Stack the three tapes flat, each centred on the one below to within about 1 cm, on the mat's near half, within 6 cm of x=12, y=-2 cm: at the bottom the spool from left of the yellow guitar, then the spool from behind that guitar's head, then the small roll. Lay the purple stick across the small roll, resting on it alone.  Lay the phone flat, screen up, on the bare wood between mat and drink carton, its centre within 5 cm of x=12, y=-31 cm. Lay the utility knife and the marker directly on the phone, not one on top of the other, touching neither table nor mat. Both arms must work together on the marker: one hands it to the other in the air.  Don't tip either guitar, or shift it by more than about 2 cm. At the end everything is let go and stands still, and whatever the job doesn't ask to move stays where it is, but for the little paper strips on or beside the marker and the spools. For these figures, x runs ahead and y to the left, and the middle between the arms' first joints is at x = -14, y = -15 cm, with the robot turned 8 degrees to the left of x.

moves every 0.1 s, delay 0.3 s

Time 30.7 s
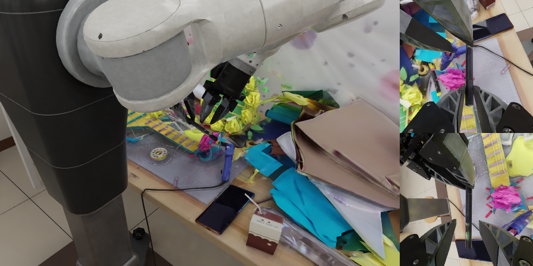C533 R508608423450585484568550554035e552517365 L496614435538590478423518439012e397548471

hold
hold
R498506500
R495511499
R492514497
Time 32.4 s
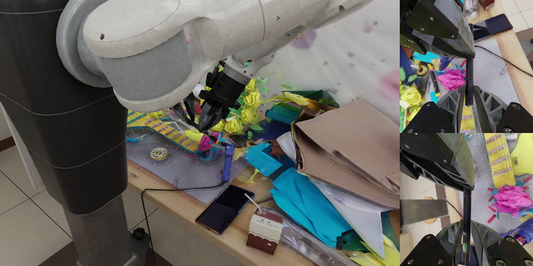C533 R505614422450585484568550554011e550516369 L496615434538590477423517439012e397548471

L500500501500500500515
L500500501500500500511
hold
hold
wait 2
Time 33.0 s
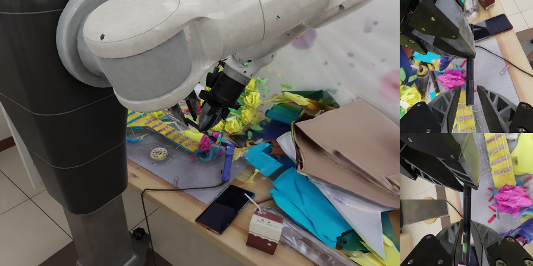C533 R505614422450585484568550554011e551516368 L496615434538590477423517439025e396548471

R504500495500501500490 L495496505
R508499491500502499490 L491492509
R517499482500509495490 L478496511497497501500
R524498475500515492490 L467501511494494502500
R525497473500521490490e507489450 L464518499491490504500
R523497477501526487490e504489450 L468531486488489505500
R520496480501527485490 L476529482490492505500
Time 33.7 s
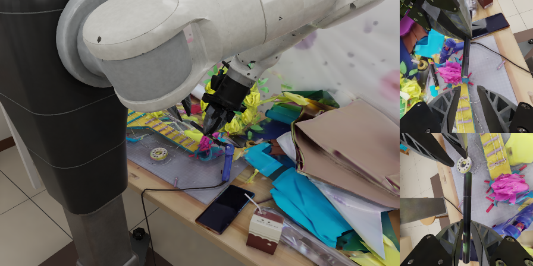C533 R510615416454588488574546548011e552514361 L489613438538589476424515436025e390546470

R518496481501527485490 L486521486494495504500
R517498480500527485490 L494509491497498502500
R517498481501527485490e491481480 L497504496
R516501482501526485490e492482488
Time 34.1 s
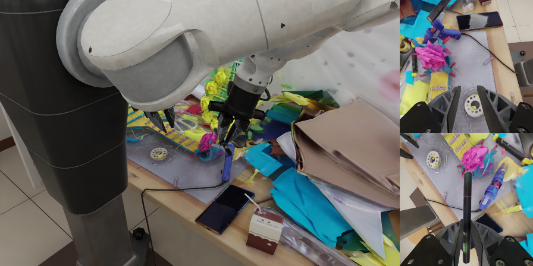C533 R520615407471596503595528516011e554511343 L479622435537588469433502426025e380548466

R517503482500525484490
R511513480500524486490
R507521479499523487490
R497538476498518490490
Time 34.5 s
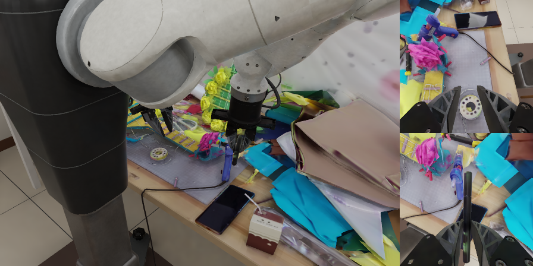C533 R527616399497599510597506475011e552506336 L478624433536588468434500425025e379549466

R489551475498513493490
R480550471497507497490e512539531
R476543471496503499490e509539524
R478529478497502501490
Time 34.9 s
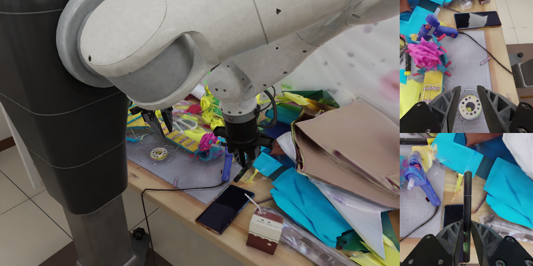C533 R531627393520597511583489445011e554509342 L478624433536588468434500425025e379549466

R484518485
R492508494
R496503497
hold
